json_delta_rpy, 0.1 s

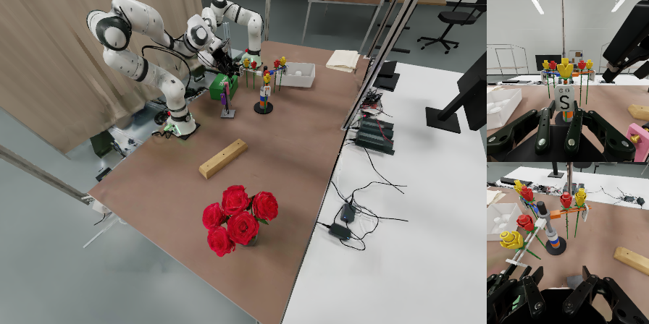R 215 -187 298, 54 16 -82, 29 -96 0, 87. L 189 -57 240, 99 0 -13, 0 -100 -1, 43. Camera 871 -1132 882, -33 50 -80, 86 50 -5

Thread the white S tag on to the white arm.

{"right": {"grip": 0.99}, "left": {"position": {"x": 5.0, "y": 0.4, "z": 0.1}, "grip": 0.04}}
